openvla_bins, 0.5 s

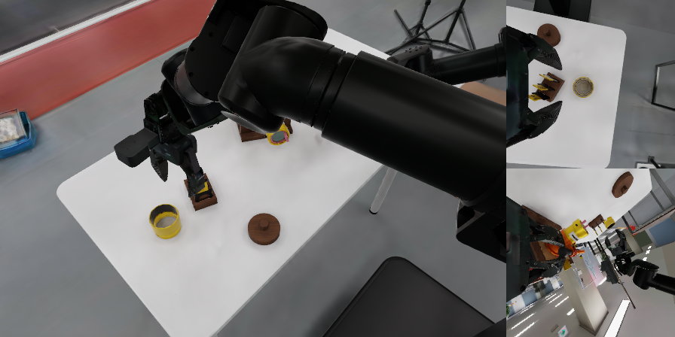R 103 -182 958, -99 12 1, -11 -92 -39, 28. L -176 51 850, -7 73 68, -81 -44 39, 79. Camera 789, 0 -63 -77

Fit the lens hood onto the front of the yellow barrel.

128 128 128 128 128 128 0 113 146 126 120 134 152 248
